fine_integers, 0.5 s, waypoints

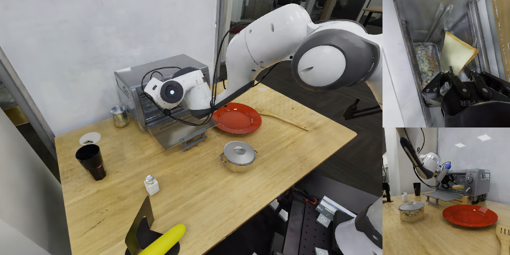R 829 -166 114, 57 -56 -60, -43 42 -80, 42. Camera 324 431 615, 39 -65 -65, -86 -51 0
82944,-16647,11369,-9895,23371,-11702,4162

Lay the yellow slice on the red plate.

82532,-17177,12806,-9034,21905,-13704,4148
